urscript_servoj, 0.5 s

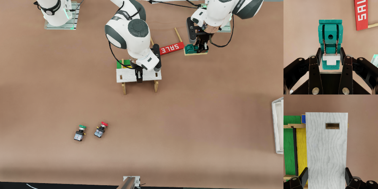R joints 39 38 14 -81 -11 118 -40, 472 17 166, -1 0 -100, 100 8 -1, 74. L joints -48 -21 19 -158 8 138 47, 321 331 173, 1 0 -100, -100 -8 -1, 45. Camera 891 38 1033, -34 -1 -94, -1 100 0
servoj([0.6747, 0.6583, 0.2477, -1.4157, -0.1899, 2.0581, -0.6979]) # right
rq_move(43) # right
servoj([-0.8339, -0.3601, 0.3337, -2.7560, 0.1477, 2.4004, 0.8290]) # left
rq_move(127) # left

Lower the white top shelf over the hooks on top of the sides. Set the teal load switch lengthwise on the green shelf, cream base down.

servoj([0.6842, 0.6716, 0.2420, -1.4130, -0.1984, 2.0741, -0.6888]) # right
rq_move(159) # right
servoj([-0.8352, -0.3601, 0.3337, -2.7562, 0.1477, 2.4004, 0.8289]) # left
rq_move(240) # left
